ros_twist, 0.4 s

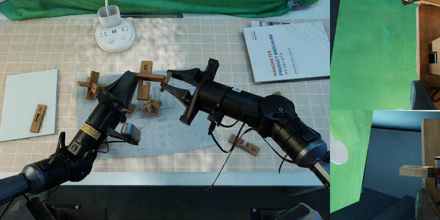R 276 -7 303, 46 85 -25, -89 43 -16, 25. L 288 81 281, 84 -52 15, 12 -9 -99, 24. Camera -21 -4 855, 38 1 -92, 2 -100 0

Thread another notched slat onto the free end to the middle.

right_twist: {linear: {x: 0.010, y: 0.000, z: 0.013}, angular: {x: 0.00, y: 0.00, z: 0.00}}
right_gripper: {position: 0.000}
left_twist: {linear: {x: 0.001, y: 0.001, z: 0.000}, angular: {x: 0.00, y: 0.00, z: 0.00}}
left_gripper: {position: 0.000}
